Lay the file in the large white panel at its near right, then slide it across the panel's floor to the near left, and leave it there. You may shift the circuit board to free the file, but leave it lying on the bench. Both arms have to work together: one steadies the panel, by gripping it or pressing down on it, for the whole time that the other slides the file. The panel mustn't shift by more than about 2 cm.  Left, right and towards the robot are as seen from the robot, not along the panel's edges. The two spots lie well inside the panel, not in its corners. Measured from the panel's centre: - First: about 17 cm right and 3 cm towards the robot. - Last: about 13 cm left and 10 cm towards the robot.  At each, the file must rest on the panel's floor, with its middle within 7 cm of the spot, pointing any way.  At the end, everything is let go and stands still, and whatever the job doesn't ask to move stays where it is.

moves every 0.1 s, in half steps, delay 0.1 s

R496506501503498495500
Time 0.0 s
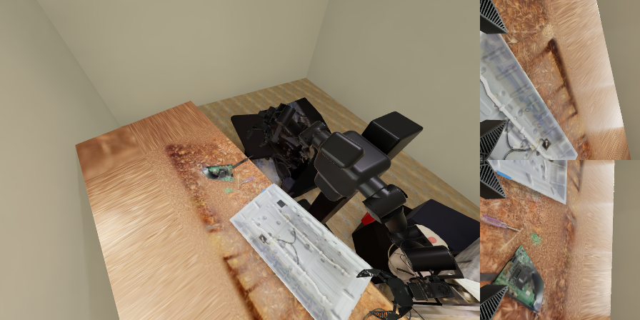C552 R521718458448559439426503567103e617725489 L618719261420559497494498600103e702726317

R492512502506494490500
R483528504512488481492
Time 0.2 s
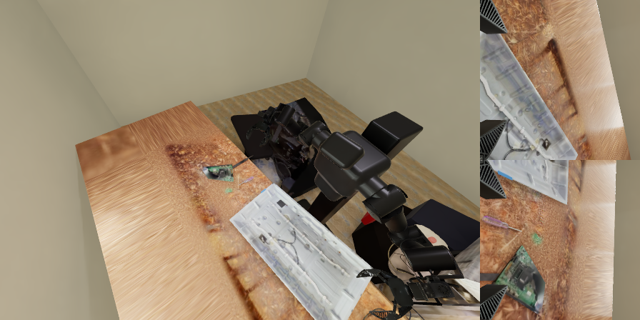C552 R520718458449561439425504566103e616724490 L618719261420559497494498600103e702726317

R477542506516482471492
R469556508522478464485e432398583
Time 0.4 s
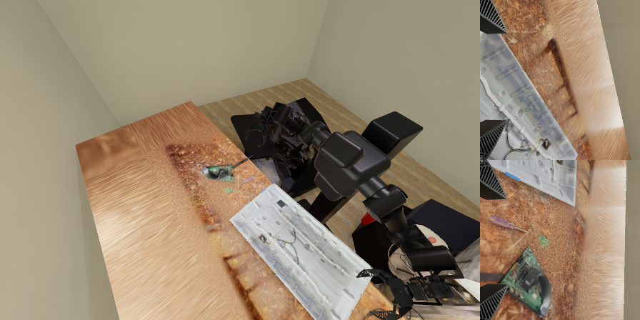C552 R518723459460569440421508561098e610716498 L618719261420559497494498600103e702726317

R464566511527478458489e411382575
R463574517530478456482
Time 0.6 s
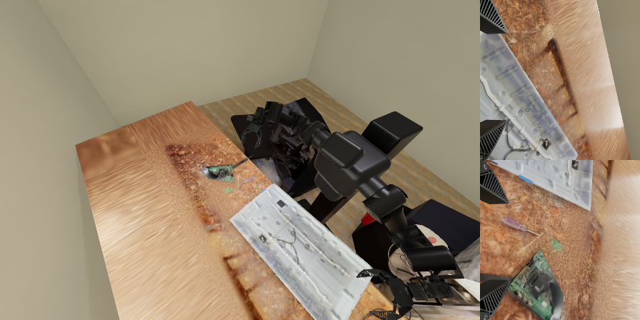C552 R514729460476579444418514556090e601706505 L618719261420559497494498600103e702726317

R464576513530480456487
R464582515533486457478
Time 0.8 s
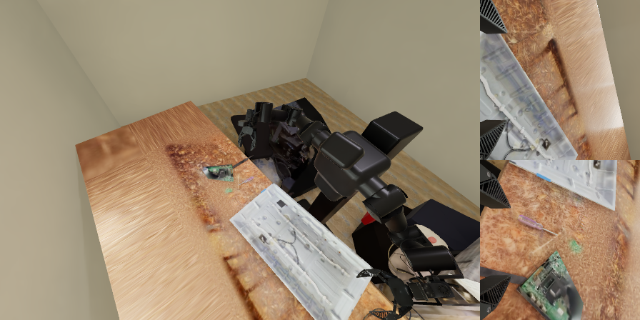C552 R510737461493587452417522552080e589695508 L618719261420559497494498600103e702726317

R463586515535488458483
R463590517538498468472
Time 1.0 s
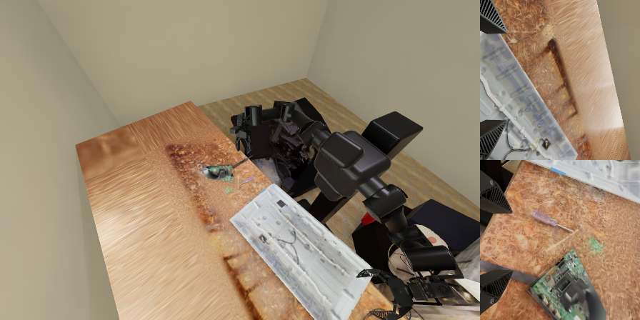C552 R506746462509592462419529551067e576685507 L618719261420559497494498600103e702726317

R462590522542508477479
R473582523543522492481e400370436
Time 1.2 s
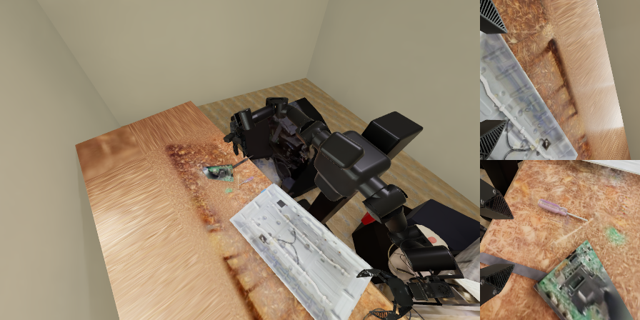C552 R504755461516595472421530554051e566673503 L618719261420559497494498600103e702726317

R471586534550536504489e416412432
R492580525544538510494e450470457
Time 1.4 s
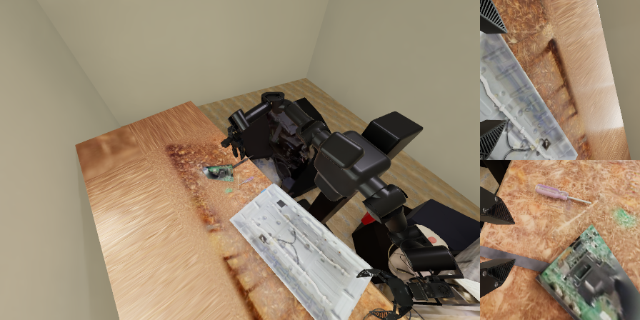C552 R500759463513597480426522563044e560666499 L618719261420559497494498600103e702726317

R506568515535534516500e482506486
R510544508522524513500
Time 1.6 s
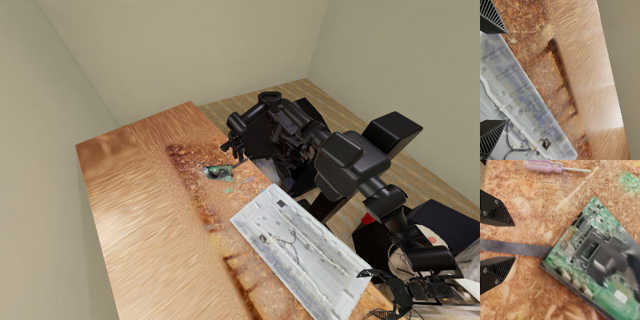C552 R499767465505600495435507575041e556663496 L618719261420559497494498600103e702726317

R509524504513516509500
R505510503503506505500
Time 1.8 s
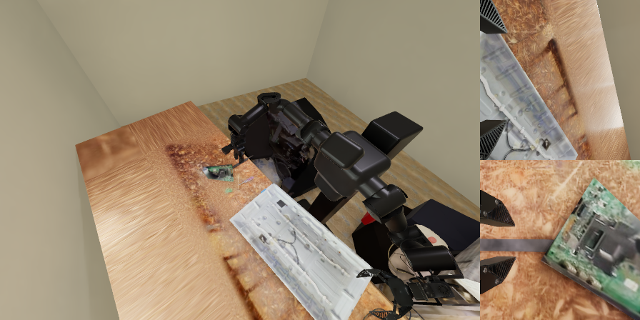C552 R500770466501600500440500580041e556665496 L618719261420559497494498600103e702726317

hold
hold
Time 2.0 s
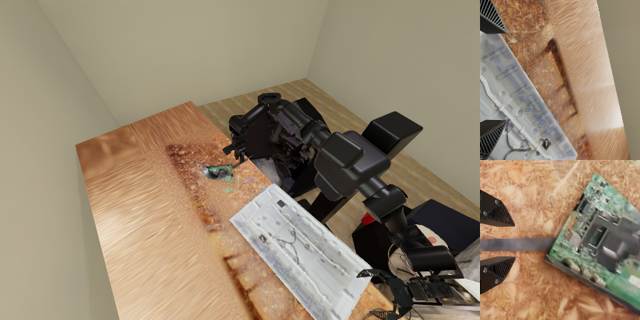C552 R501771466500600500440500580041e556665496 L618719261420559497494498600103e702726317

hold
hold
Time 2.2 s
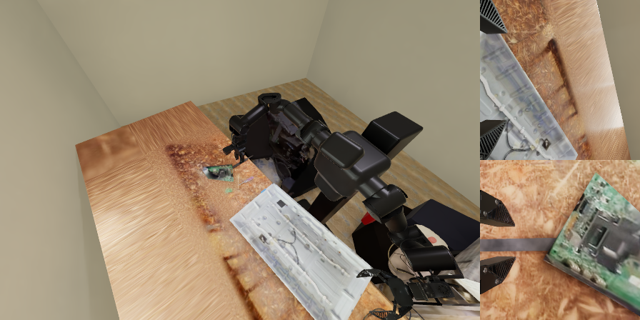C552 R500770466500600500440500580041e557665497 L618719261420559497494498600103e702726317

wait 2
R503514505
R504530509
R512540514
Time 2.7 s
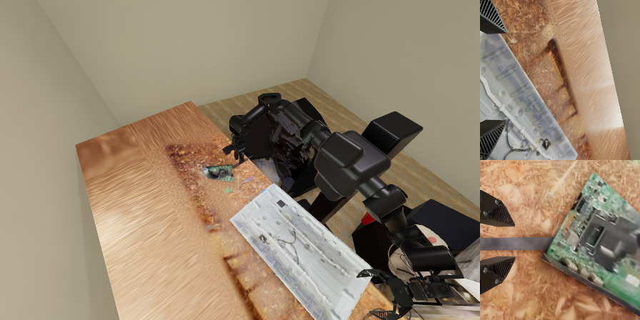C552 R500772466499600499440500580041e557666497 L618719261420559497494498600103e702726317

R513538518501498498500
R509524512
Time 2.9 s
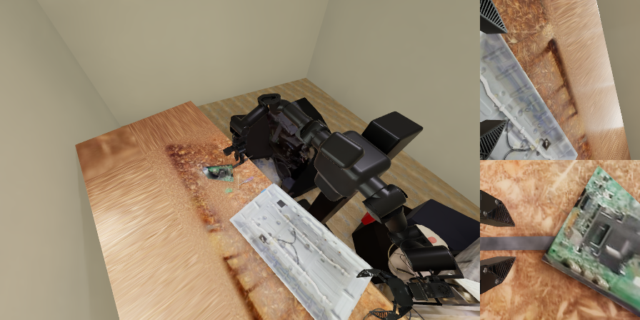C552 R500776467499600499439500580041e557667497 L618719261420559497494498600103e702726317

R507510504
R502502501
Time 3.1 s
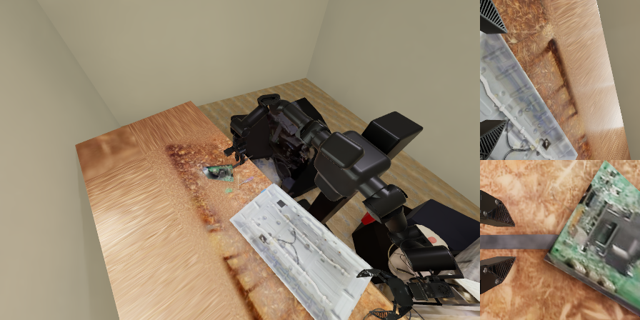C552 R501778468499600499439500579041e557667497 L618719261420559497494498600103e702726317

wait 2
R502504501
R502506501
R502506501
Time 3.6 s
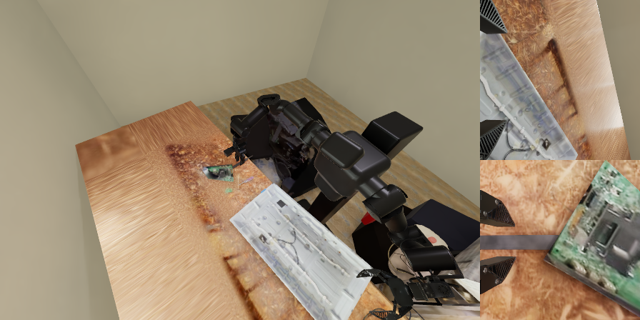C552 R501778468499600499439500579041e557667497 L618719261420559497494498600103e702726317

R500506502
R500506502
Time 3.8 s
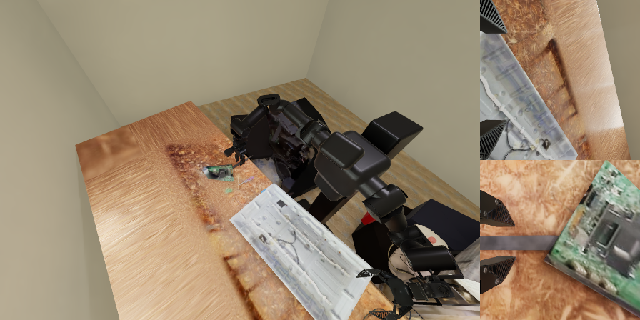C552 R501778468499600499439500579041e557667497 L618719261420559497494498600103e702726317

R501506504
R501506504
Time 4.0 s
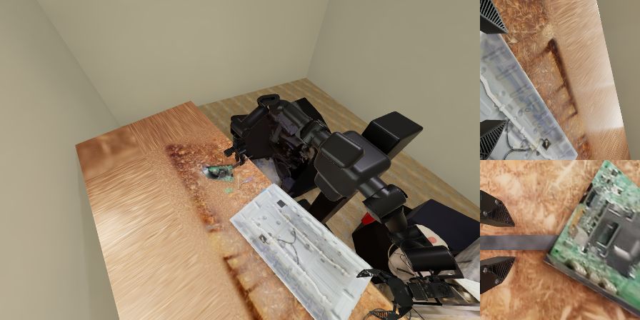C552 R501779468499600499439500579041e556667497 L618719261420559497494498600103e702726317

R500506502
R502506501
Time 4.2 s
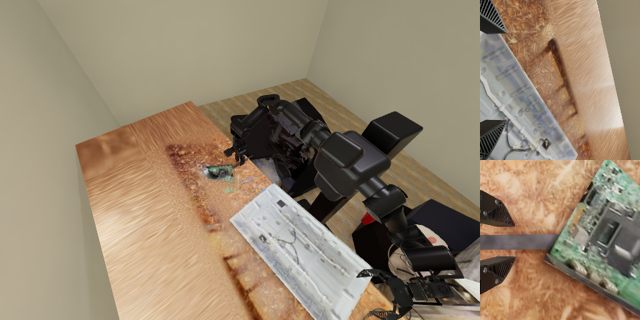C552 R501779468499600499439500579041e556667497 L618719261420559497494498600103e702726317

R502506501
R502506501
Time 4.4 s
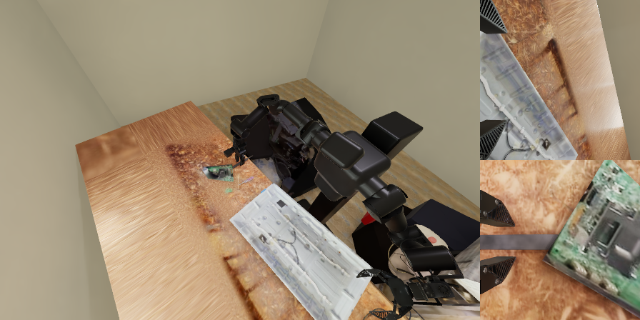C552 R501780468499600499439500579041e556667496 L618719261420559497494498600103e702726317

R500506502
R500506502
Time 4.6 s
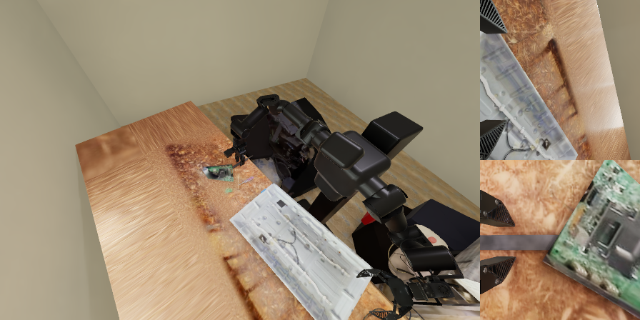C552 R501780468500600499439500579041e556667496 L618719261420559497494498600103e702726317

R500500500
hold
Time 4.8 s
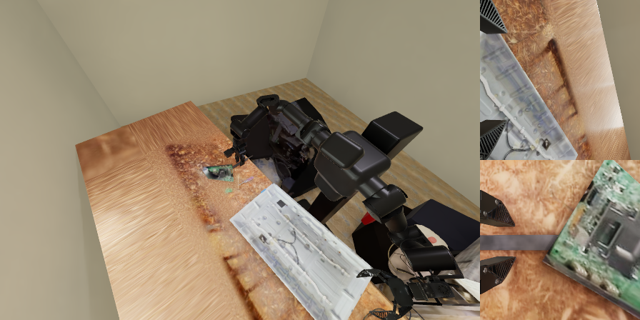C552 R501780468500600499439500579041e556667496 L618719261420559497494498600103e702726317

R500498500
hold
R502498501500500500460
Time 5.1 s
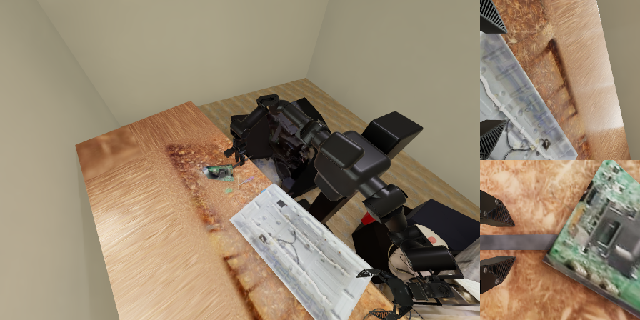C552 R501780468500600499439500579041e556667496 L618719261420559497494498600103e702726317

R502496501500500500460
R500496502500500500471
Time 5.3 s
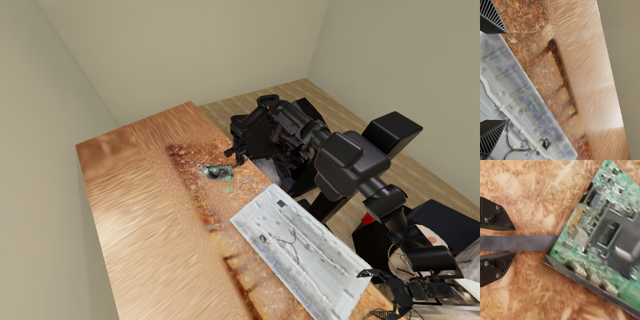C552 R501780468499600499439500579021e556667496 L618719261420559497494498600103e702726317

R502498501500500500480
R500500500500500500480
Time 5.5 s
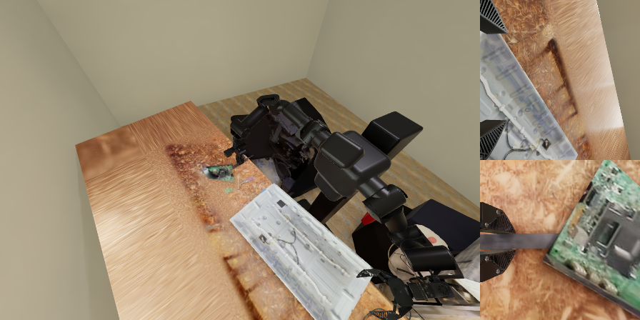C552 R501779468499600499439500579021e556667497 L618719261420559497494498600103e702726317

R500500500500500500480
hold
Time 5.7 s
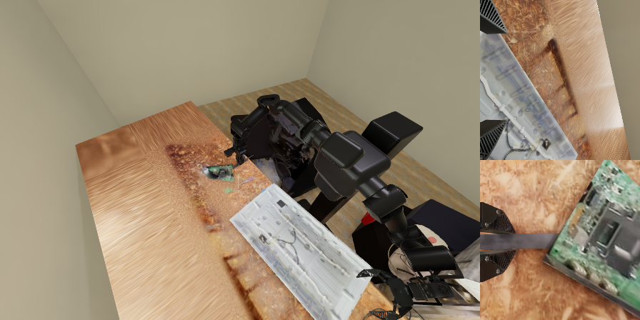C552 R502779468500600499439500579021e556667496 L618719261420559497494498600103e702726317

R502488501506500492490
R503476503513500485490
R509462510519498477490
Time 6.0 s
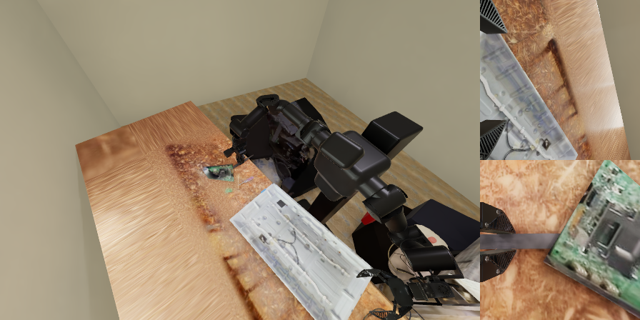C552 R502777468505600503439501580021e552664492 L618719261420559497494498600103e702726317

R517454519524500472490
R530464532520500479490
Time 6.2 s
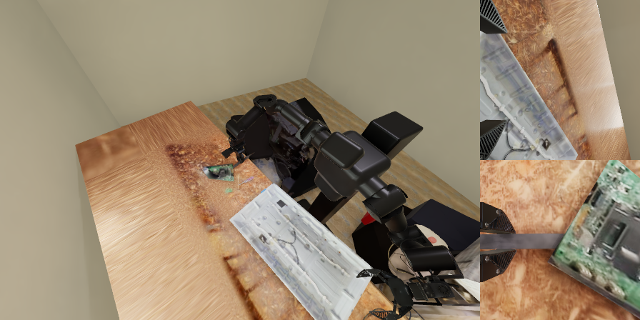C552 R504774469513599509439501580021e548662488 L618719261420559497494498600103e702726317

R545478542513498486490
R561490547504500493490
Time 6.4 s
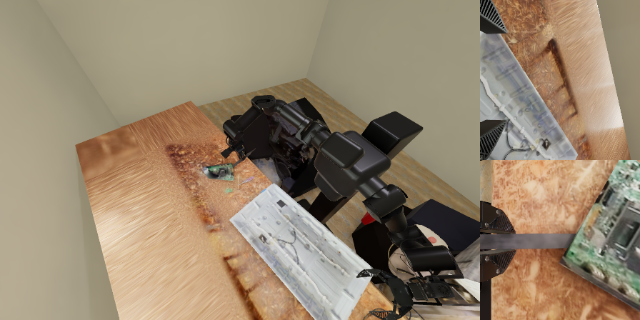C552 R509770475521596516439500579021e547660486 L618719261420559497494498600103e702726317

R557496542
R547500532e545510549
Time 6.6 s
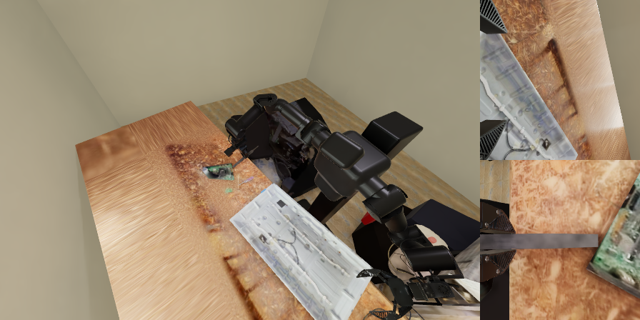C552 R515770480522596517439500579021e552661491 L618719261420559497494498600103e702726317

R536498520e535506533
R515496511
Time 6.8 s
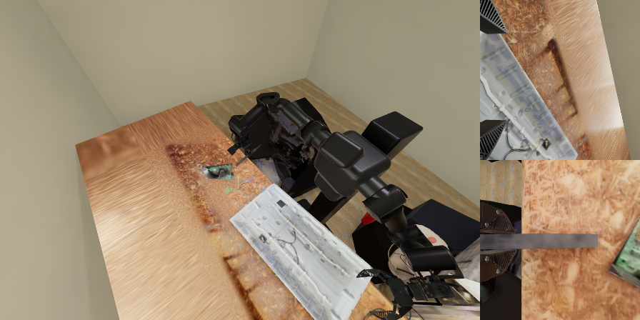C552 R519770482522596516439500579021e555662495 L618719261420559497494498600103e702726317

R504498501
hold
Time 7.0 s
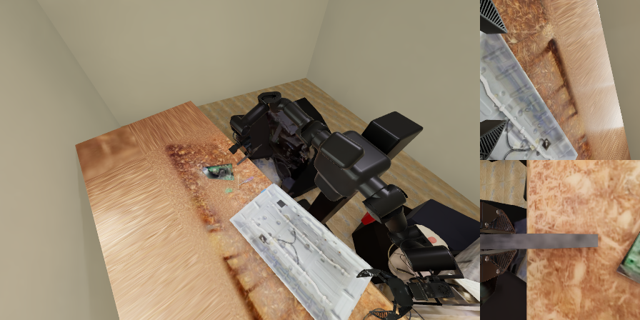C552 R520770482521596516439501579021e557663496 L618719261420559497494498600103e702726317

hold
hold
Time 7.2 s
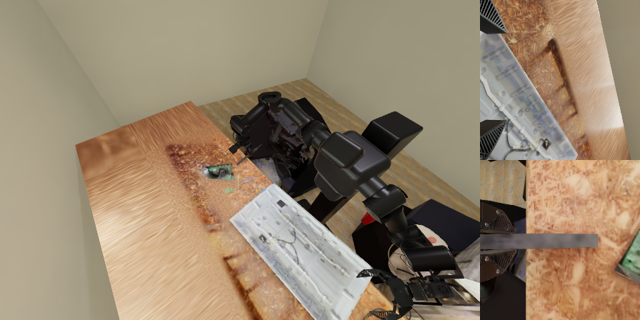C552 R520769482521596516439501579021e557663496 L618719261420559497494498600103e702726317

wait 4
R499486494500494498490
R499474488499486496490
R501458454495470495490
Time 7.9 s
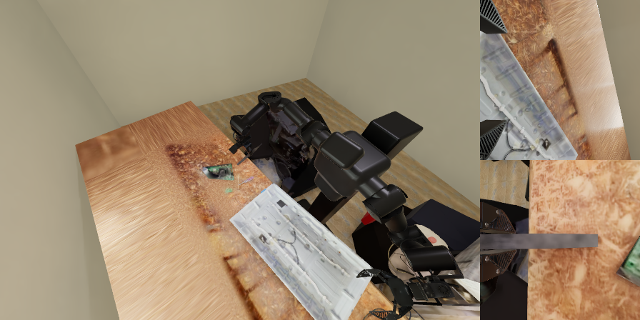C552 R520767481522596517436502576021e556661496 L618719261420559497494498600103e702726317

R507450426492456492490
R513464400491448490490e463420443 Le515488503
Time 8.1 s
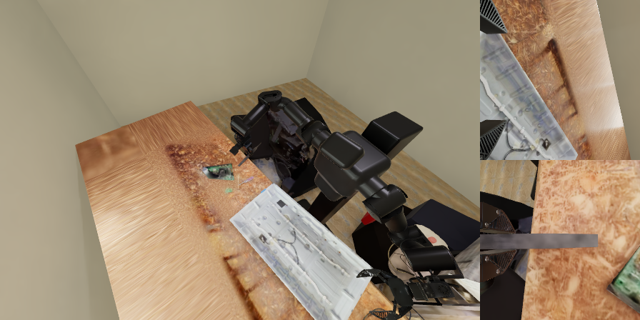C552 R521762474523596517425507566021e554657493 L618719261420559497494498600103e702726317

R519482390493448489490e452418423 Le517486502
R524490395495448489490 L505500497
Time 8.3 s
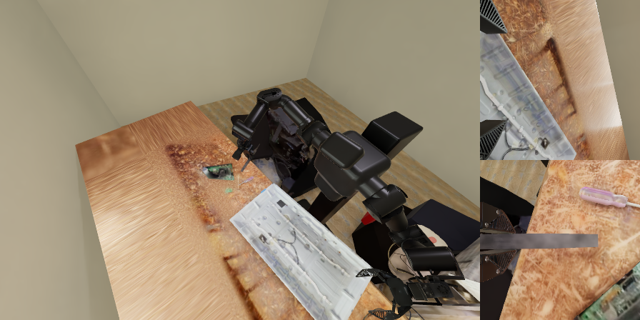C552 R522761465523596517417510554021e552651489 L617719261419559497495497600103e703725317

R526494389493448487490
R528494386493448487490 L497506505500504500500
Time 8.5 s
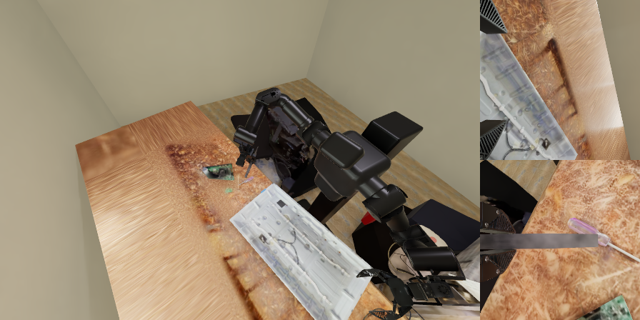C552 R524760453524595519409515538021e547646481 L617719261420559497494497600103e704724317

R526496387493448489490 L493512512500508498500
R528496386493448489490 L485528530500518498492
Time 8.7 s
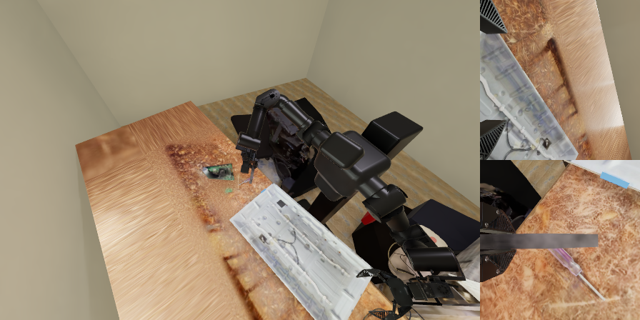C552 R527759438524595521403521515021e542642470 L617720262420560499497498600103e704724318

R532496385493448487490 L475540543498528499492
R538498386493448487490 L471554557499536496484e520486516
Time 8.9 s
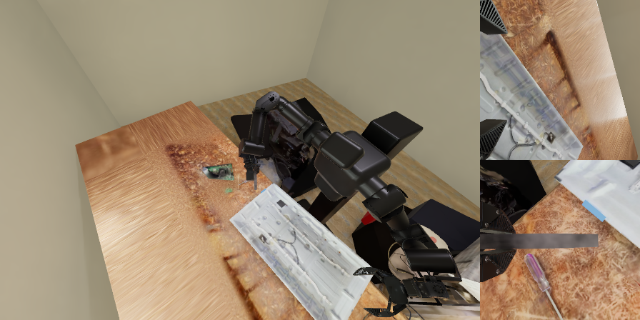C552 R530758426524594523403525496021e540640460 L614723266420560506507500600099e705724319

R541500389493448487490 L466562564501542494488e524480505
R547502390491468496490e481514431 L467566566500542492484
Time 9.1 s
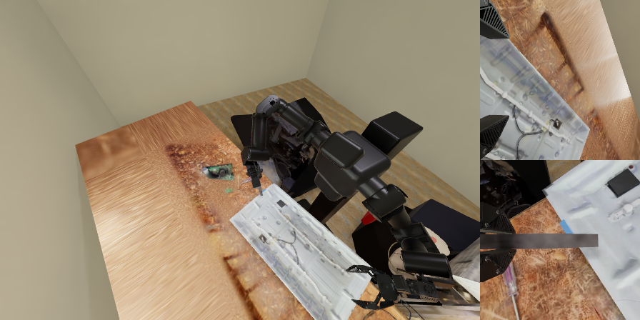C552 R534758415523594525407529477021e538639452 L610729272423561517523501597089e706723320

R552504391489488507490e483524440 L465564566499542494489
R559506389487494507490 L463564569499544494484
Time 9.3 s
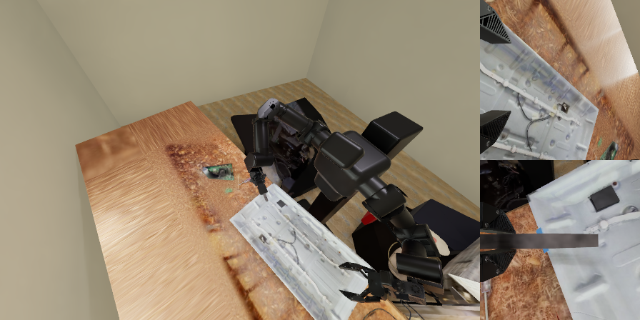C552 R539758404520596522407525473021e536641445 L607735279427563528537502593081e707721318

R562506390487494507490 L465564568499544494488
R561506395488496509490 L465562568499544494484
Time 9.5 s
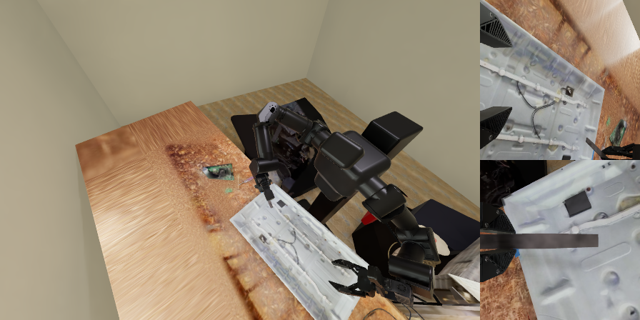C552 R545759393516597518407521471021e535642438 L603742285434564538551502586072e707720315

R563506396490496509490 L465562568499544494489
R563508396490496509490 L463562567497546495484e477482431
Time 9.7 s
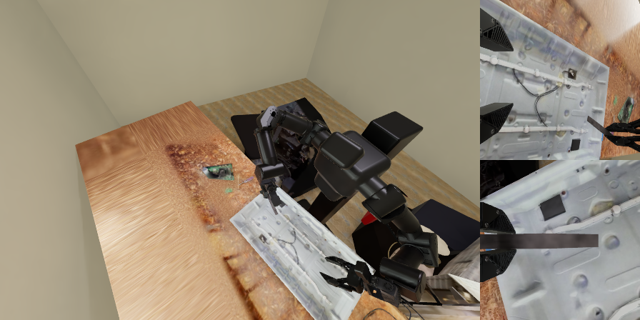C552 R551759382513598514406517469021e536643429 L599748293442566548564502576064e706719310

R565508396488496509490e511522417 L462560565497544495489e467482426
R566516398487494507490e511532419 L464560564497544495484
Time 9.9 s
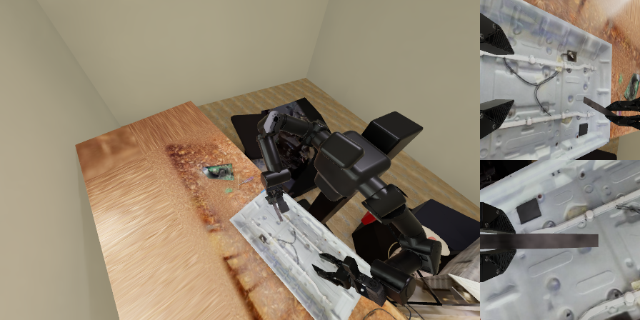C552 R557760372508599510406511468021e537645421 L595754299451567555576501565055e703717303

R568526399487494507490 L462558563497544495489
R560550417487496507490 L466550554495540495487
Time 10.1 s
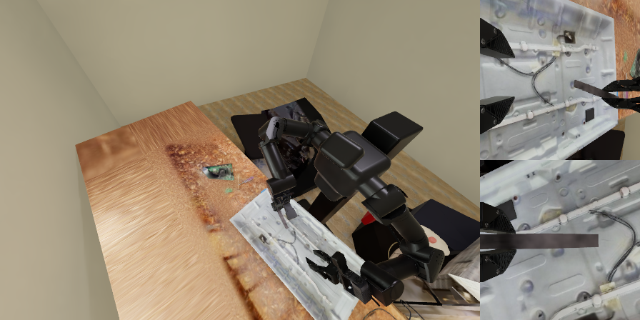C552 R564763362505600506406506466021e538648413 L592761306462569562585500552047e697717296

R550566436489496507490 L468542545495534497491
R535558467495500503490e500570467 L476526528498522499492
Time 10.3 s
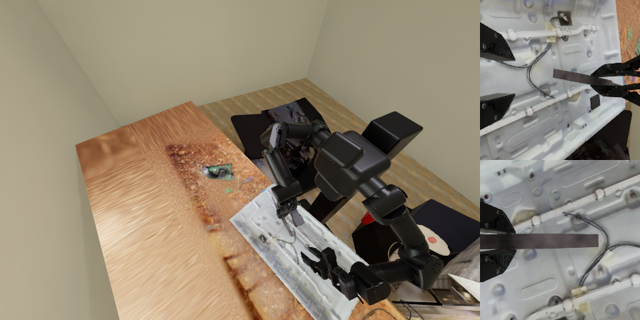C552 R568769354501600501407501464021e540653407 L589766311471570565591499541040e692717291

R523542484496500501490e493566489 L483514516498514500500
R517522492 L491506506498508500500
